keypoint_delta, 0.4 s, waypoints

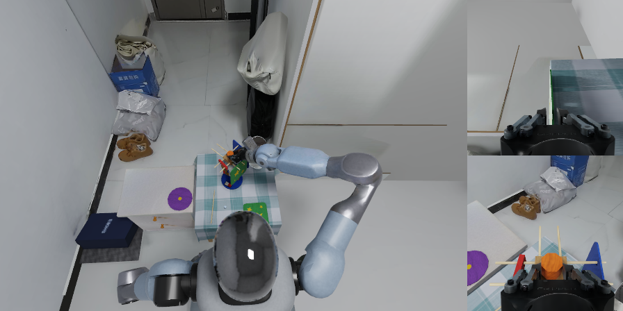R -33 1050 674, -53 71 47, 67 1 74, 32. L 47 1323 363, 79 0 62, 0 100 0, 18. Camera 1327, -1 84 54, 100 2 0

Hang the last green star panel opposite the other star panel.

R500500500522500523478500476 L512501512500505499500496499
